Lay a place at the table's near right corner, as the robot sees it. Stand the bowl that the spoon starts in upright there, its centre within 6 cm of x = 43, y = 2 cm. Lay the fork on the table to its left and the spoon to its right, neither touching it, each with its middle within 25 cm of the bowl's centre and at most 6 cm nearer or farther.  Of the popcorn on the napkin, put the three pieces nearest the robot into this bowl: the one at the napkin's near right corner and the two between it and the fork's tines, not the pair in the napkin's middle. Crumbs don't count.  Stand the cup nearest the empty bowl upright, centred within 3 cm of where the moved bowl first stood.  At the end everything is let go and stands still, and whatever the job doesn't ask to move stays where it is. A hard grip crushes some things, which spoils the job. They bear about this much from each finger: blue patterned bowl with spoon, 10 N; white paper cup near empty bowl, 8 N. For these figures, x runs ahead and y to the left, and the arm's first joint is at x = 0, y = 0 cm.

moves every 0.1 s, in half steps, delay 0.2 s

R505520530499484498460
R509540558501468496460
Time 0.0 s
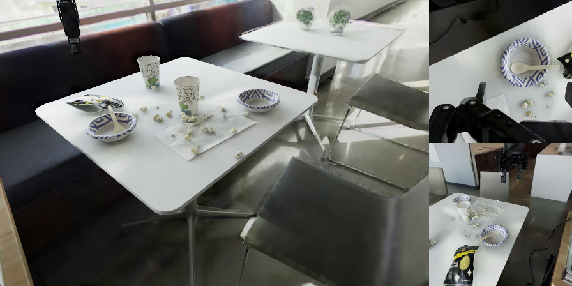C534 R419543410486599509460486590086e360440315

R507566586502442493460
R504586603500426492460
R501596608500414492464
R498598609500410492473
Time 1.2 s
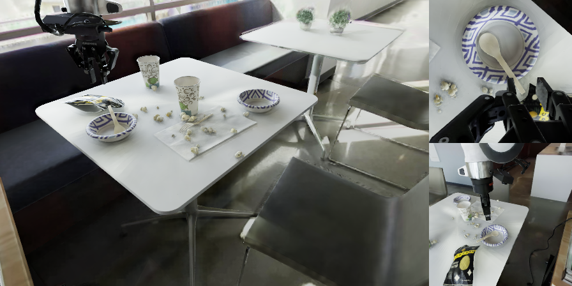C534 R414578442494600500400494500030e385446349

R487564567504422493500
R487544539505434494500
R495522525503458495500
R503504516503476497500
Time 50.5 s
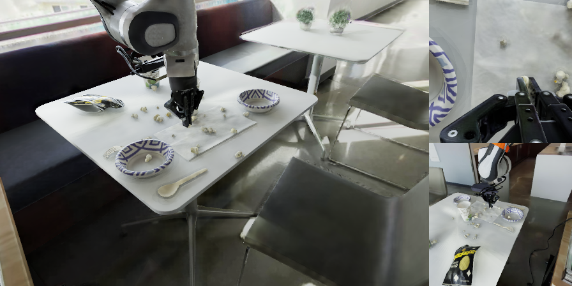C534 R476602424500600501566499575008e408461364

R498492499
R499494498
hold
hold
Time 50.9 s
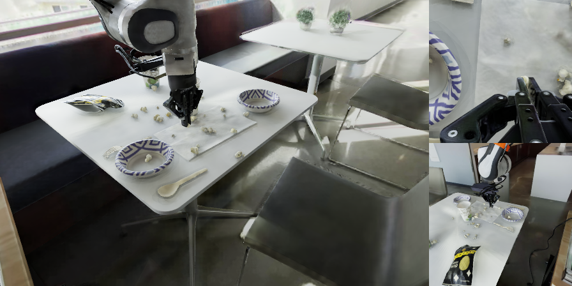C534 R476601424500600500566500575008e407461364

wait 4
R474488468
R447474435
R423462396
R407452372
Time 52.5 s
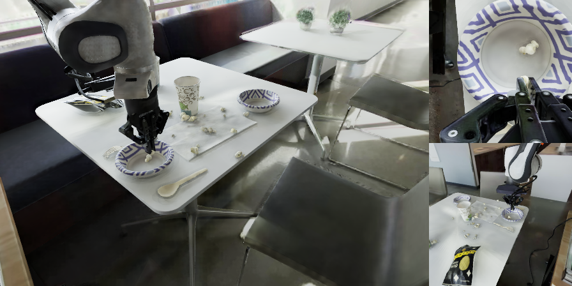C534 R455604391499600498567502574008e398449350

R506542505
R506530505
R508518506504498499520
R511512507504498499520
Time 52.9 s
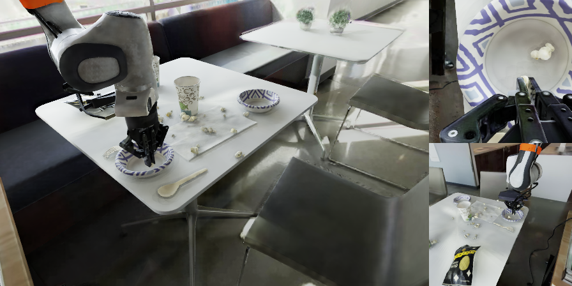C534 R454610390499600498567502574008e401452354

R512510507506498498517
R512508507506498498508
R512508507
R511508509
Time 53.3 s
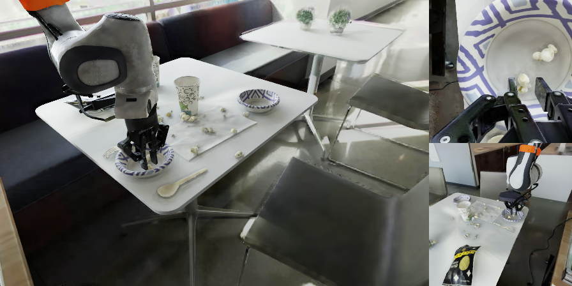C534 R454611390499600498567502574028e402452354

R509510508
R506510505
R506508505
R505504503
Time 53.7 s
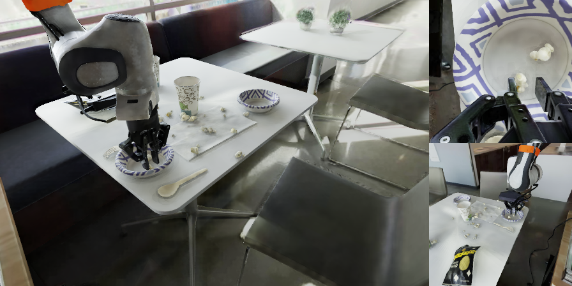C534 R455611391500600500566500575028e403453354

R506500505
R504498505
R503498503
hold
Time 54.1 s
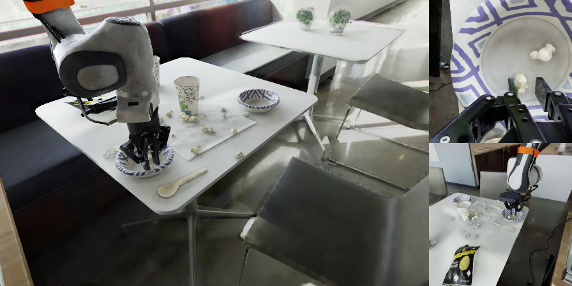C534 R456612391500600500566500575028e404453354

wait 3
R492470494
R486442490
R497424497
R507412504
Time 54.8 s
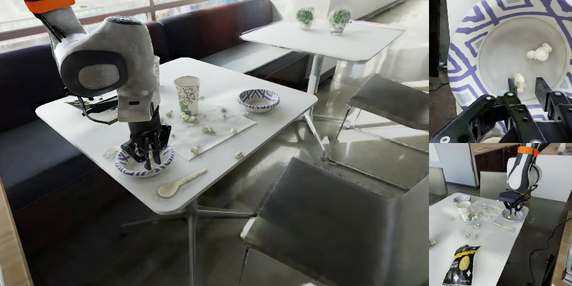C534 R456611391500600500566500575028e403452353

R519428515498474501508
R530450522498448499508
R541474525496426499507
R549492525496414499500
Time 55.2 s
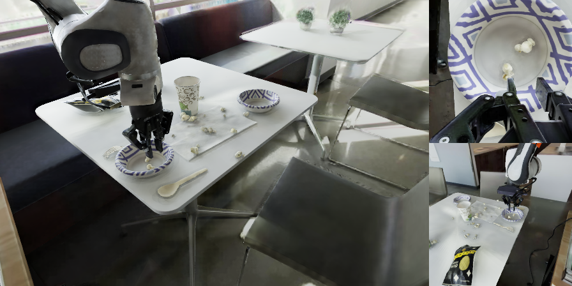C534 R459601394500600502558498581036e400449350

R554500526496410499500
R556508527494406500500
R556510527494406500500
R554508527494404502500
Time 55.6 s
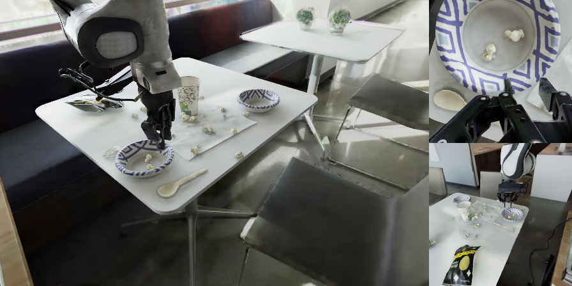C534 R467600399501600502512498599036e403451350

R555506529496404501500
R557506529496404499500
R556504527496404499500
R554504527496404499500
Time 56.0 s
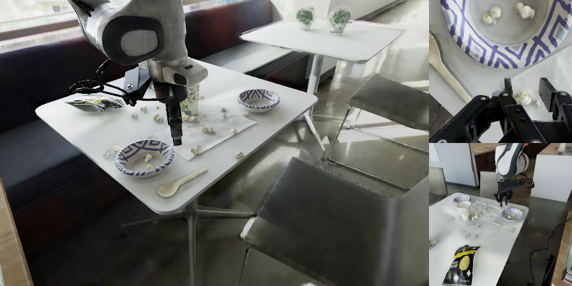C534 R473600404500600502470498595036e408454352

R544498520496408499500
R535490512496412499500
R522490504496440499500
R512492498496464499500
